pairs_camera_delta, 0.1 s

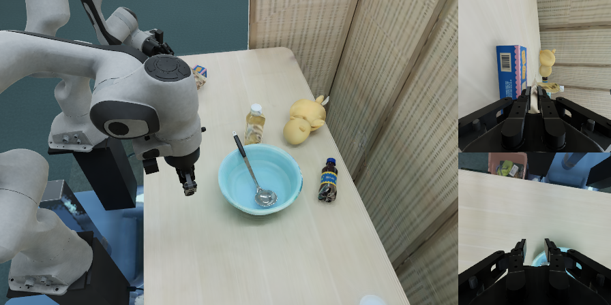R -98 72 782, 0 62 78, -31 -74 59, 30. L -220 -377 1425, 84 52 -14, 19 -53 -83, 10. Camera 962, 0 -62 -78

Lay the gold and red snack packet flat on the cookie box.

R: position x=+0 y=+0 z=+0 rotation rx=+0.0 ry=+0.0 rz=+0.0 | L: position x=+5 y=-1 z=+1 rotation rx=-0.1 ry=+0.6 rz=-0.2 grip=-10
